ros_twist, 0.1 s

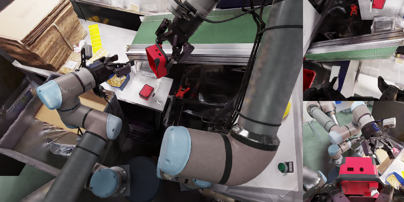R 365 -57 596, -24 55 -80, 92 39 0, 80. L 441 76 522, 68 -67 -31, 61 74 -27, 88. Camera 8 -3 998, 44 -2 -90, -8 -100 -2

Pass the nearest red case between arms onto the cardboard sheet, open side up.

right_twist: {linear: {x: 0.000, y: 0.000, z: 0.000}, angular: {x: 0.00, y: 0.00, z: 0.00}}
right_gripper: {position: 0.040}
left_twist: {linear: {x: -0.110, y: -0.081, z: 0.067}, angular: {x: -0.23, y: -0.55, z: -0.46}}
left_gripper: {position: 0.088}
